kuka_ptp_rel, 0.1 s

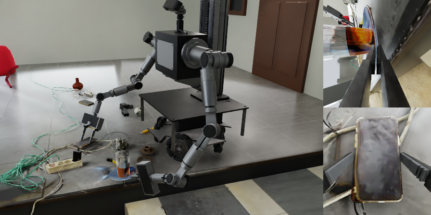R joints 121 -76 -95 -46 36 54 -43, 601 -330 35, 44 24 -87, 48 -88 0, 77. L joints -95 -69 135 -38 37 -52 57, 461 216 36, 31 -86 -41, -14 38 -91, 2. Torso joints 26. Base. Camera 867 1489 914, -39 -86 -34, -91 41 0

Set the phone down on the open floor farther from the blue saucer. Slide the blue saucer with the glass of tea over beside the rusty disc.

R: PTP_REL {A1 0.19, A2 0.25, A3 0.12, A4 0.34, A5 0.30, A6 0.00, A7 -0.54}
R: GRIP(61.9)
L: PTP_REL {A1 0.17, A2 0.29, A3 0.06, A4 0.25, A5 0.06, A6 -0.86, A7 0.27}
L: GRIP(0.0)
